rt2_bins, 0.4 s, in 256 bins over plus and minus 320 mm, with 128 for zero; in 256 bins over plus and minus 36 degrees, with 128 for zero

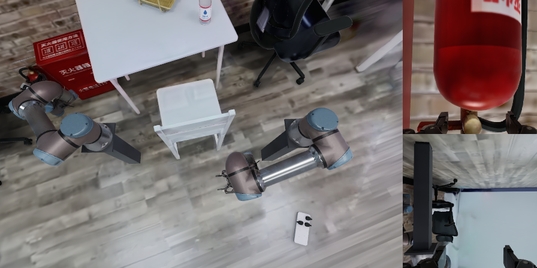R -236 -96 430, -11 99 -1, -99 -11 0, 74. L 541 1172 430, 86 50 -4, -50 87 0, 74. Camera -316 -6 1769, 28 0 -96, -2 -100 -1

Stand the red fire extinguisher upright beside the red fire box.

0 128 128 128 128 128 128 40 113 119 129 128 128 128 40
